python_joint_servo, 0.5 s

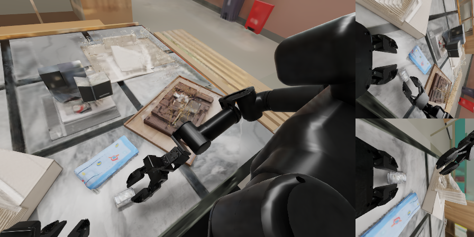R joints -52 -2 101 -82 -52 20 -8, 260 311 46, 10 81 -58, 99 -12 0, 45. L joints 79 48 56 -116 41 12 -41, 244 490 152, 57 -35 -74, -53 -85 0, 40. Camera 59 337 732, 46 -46 -75, -58 -80 13
right.servo_j([-0.911, -0.034, 1.760, -1.440, -0.902, 0.354, -0.137])
right.gripper.move(0.045)
left.servo_j([1.371, 0.830, 0.983, -2.017, 0.711, 0.218, -0.707])
left.gripper.move(0.040)

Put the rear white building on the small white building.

right.servo_j([-0.977, -0.178, 1.656, -1.759, -0.981, 0.533, -0.216])
right.gripper.move(0.046)
